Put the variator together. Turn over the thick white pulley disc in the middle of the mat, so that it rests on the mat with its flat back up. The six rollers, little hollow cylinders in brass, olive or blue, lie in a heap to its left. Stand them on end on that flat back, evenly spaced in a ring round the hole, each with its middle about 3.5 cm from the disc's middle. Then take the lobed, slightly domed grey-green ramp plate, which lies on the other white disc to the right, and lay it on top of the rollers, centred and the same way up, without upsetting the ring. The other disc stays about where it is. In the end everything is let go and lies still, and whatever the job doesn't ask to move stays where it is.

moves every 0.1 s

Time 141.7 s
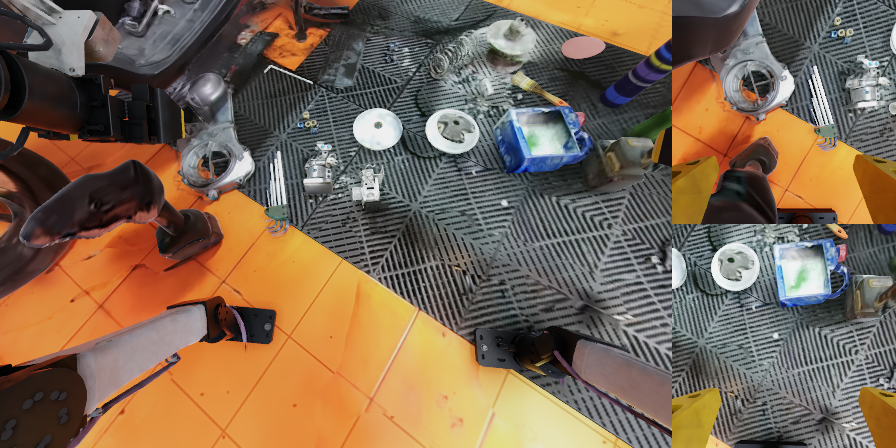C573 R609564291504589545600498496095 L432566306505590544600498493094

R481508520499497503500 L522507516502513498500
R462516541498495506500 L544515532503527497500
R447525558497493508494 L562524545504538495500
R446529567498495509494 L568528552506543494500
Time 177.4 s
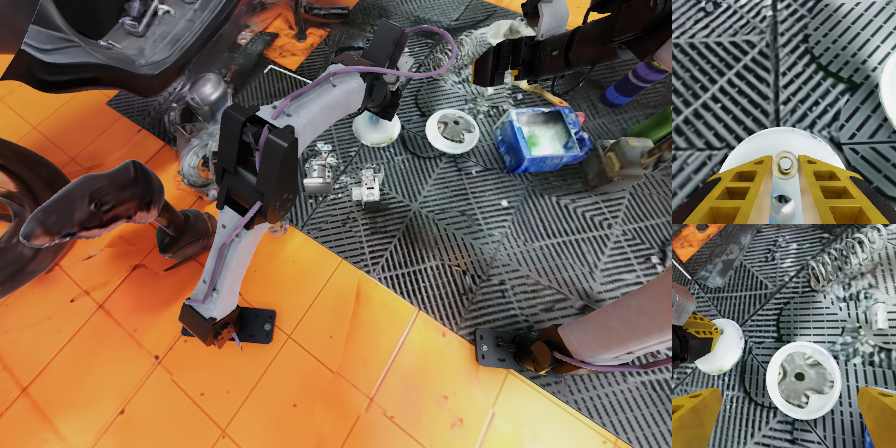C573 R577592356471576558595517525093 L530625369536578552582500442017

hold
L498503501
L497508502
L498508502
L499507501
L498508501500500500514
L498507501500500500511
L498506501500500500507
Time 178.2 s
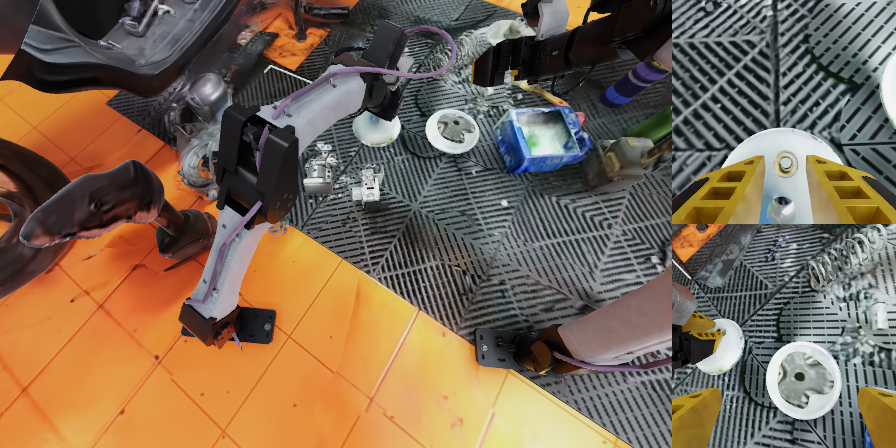C573 R577592356471576558595517525093 L530625369536578552582500442028

L498506500
L498506500
L499505499
L497486495
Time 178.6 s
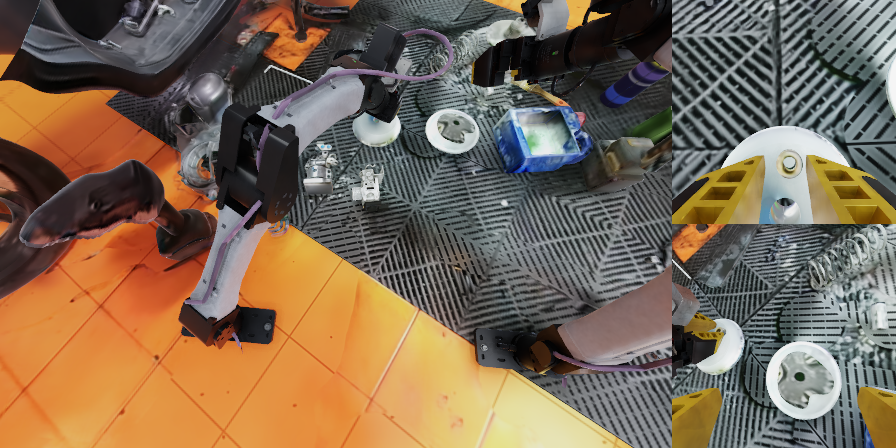C573 R577592356471576558595517525093 L530627369536578551582500443028

L495468490
L489453486499496498500
L483436484498492496500
L476438488495480491500
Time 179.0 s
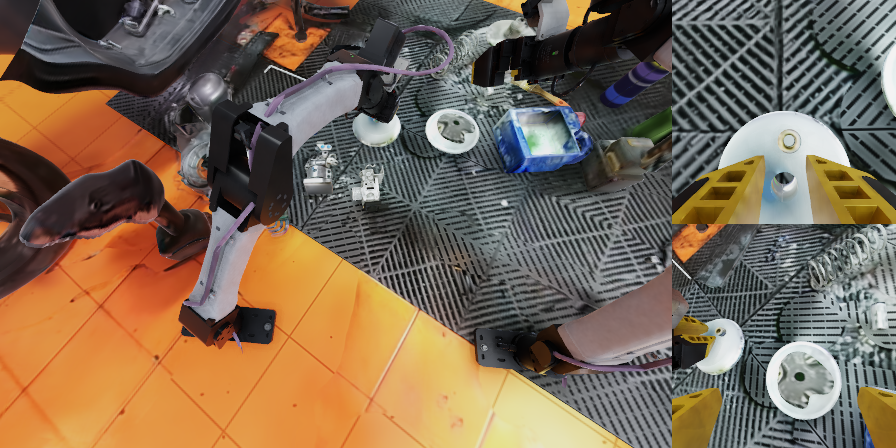C573 R577592356471576558595517525093 L527622366534580550584498446028

L469450493491469488500
L463471495486460486500
L460488494482456486500
L460491493481454485500
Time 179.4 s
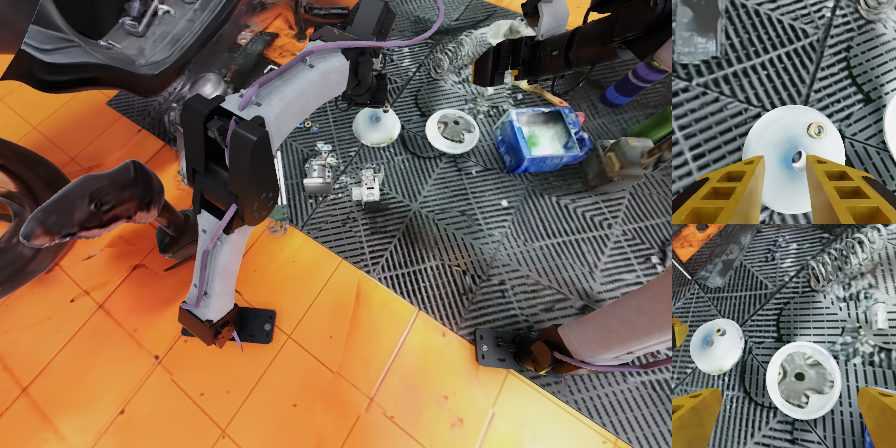C573 R577592356471576558595517525093 L517617366526583550596482480028

L462488493482453484500
L464484495483453484500
L464484496484453484500
L464489495483453485500
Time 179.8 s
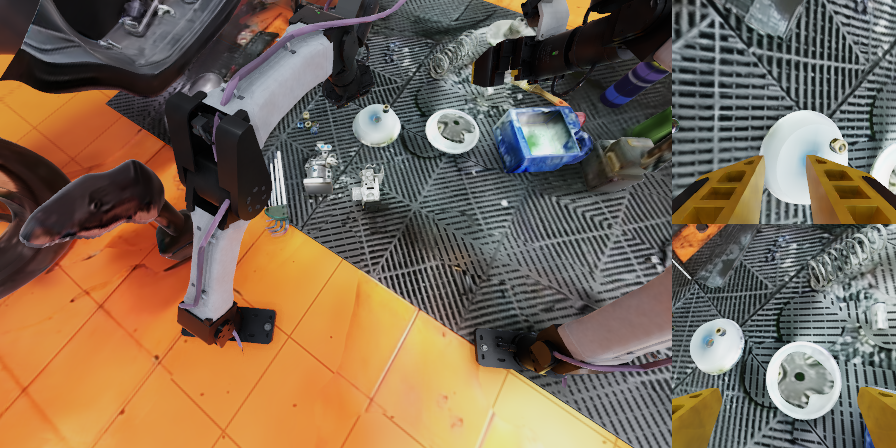C573 R577592356471576558595517525093 L508615366519586546592468521028

L463500492480453485500
L463507489478454486500
L464509487477455486500
L465509485478458486500
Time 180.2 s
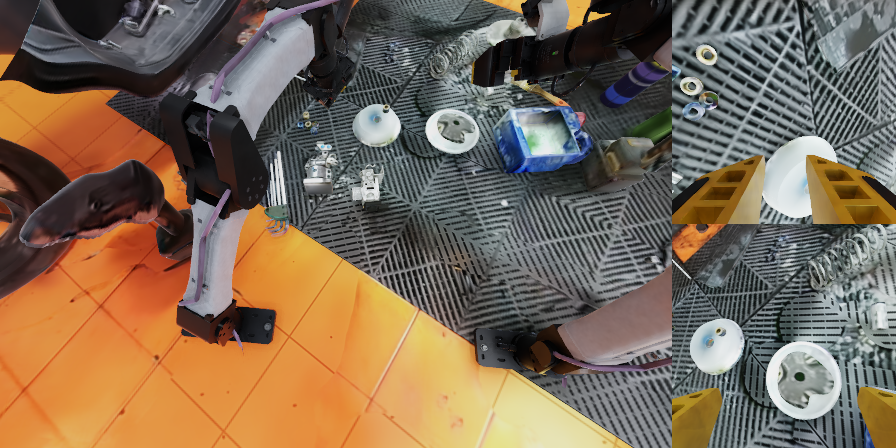C573 R577592356471576558595517525093 L497615368512591539567463564028

L467508485479460486500
L467511484480462487500
L467512486481464487500
L461522485482468488500
